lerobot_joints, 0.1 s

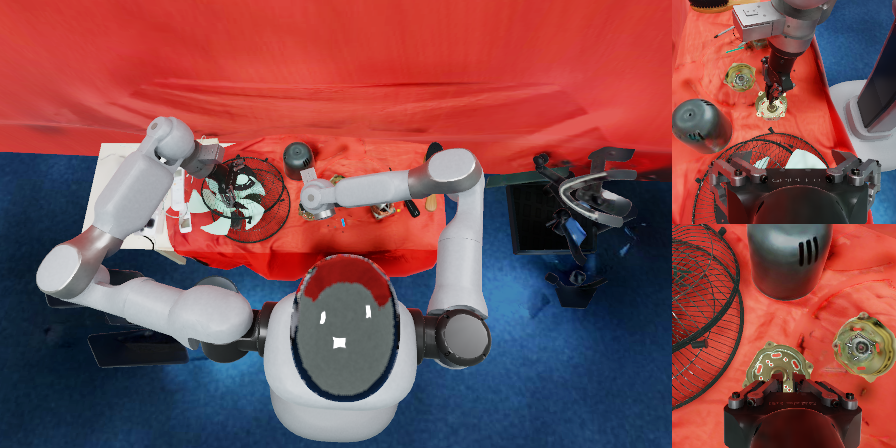R joints -161 -86 93 93 149 -11 58, 423 105 29, 26 10 -96, 36 -93 0, 12. L joints 12 -12 25 -102 -21 19 84, 389 271 208, -4 -47 -88, -100 9 0, 100. Camera -33 10 1287, 30 1 -95, 5 -100 0
{"right_j1.pos": -160.7, "right_j2.pos": -86.2, "right_j3.pos": 92.8, "right_j4.pos": 92.6, "right_j5.pos": 149.3, "right_j6.pos": -11.3, "right_j7.pos": 57.9, "right_grip.pos": 12, "left_j1.pos": 12.0, "left_j2.pos": -12.4, "left_j3.pos": 25.1, "left_j4.pos": -102.0, "left_j5.pos": -21.4, "left_j6.pos": 18.5, "left_j7.pos": 83.7, "left_grip.pos": 98}

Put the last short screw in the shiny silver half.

{"right_j1.pos": -157.5, "right_j2.pos": -84.1, "right_j3.pos": 94.8, "right_j4.pos": 96.9, "right_j5.pos": 151.5, "right_j6.pos": -11.3, "right_j7.pos": 60.0, "right_grip.pos": 12, "left_j1.pos": 12.0, "left_j2.pos": -12.4, "left_j3.pos": 25.1, "left_j4.pos": -102.0, "left_j5.pos": -21.4, "left_j6.pos": 18.5, "left_j7.pos": 83.7, "left_grip.pos": 98}
